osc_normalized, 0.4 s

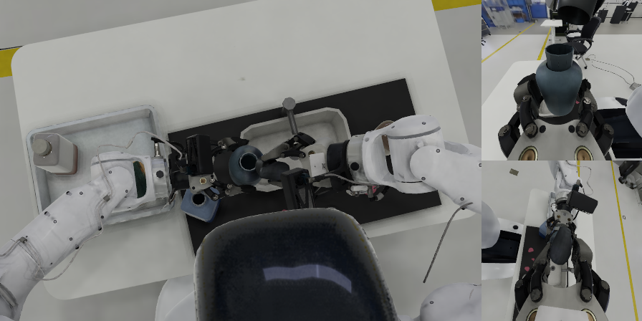R 289 -51 361, 12 85 -52, 93 9 36, 38. L 312 -19 255, -2 -100 -9, -100 2 -1, 73. Camera 160 20 1348, 15 -2 -99, -16 -99 0

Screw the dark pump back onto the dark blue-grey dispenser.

[0.062, 0.098, -0.052, -0.208, 0.119, 0.004, 1.00, 0.000, 0.000, 0.000, 0.000, 0.000, 0.000, 0.46]
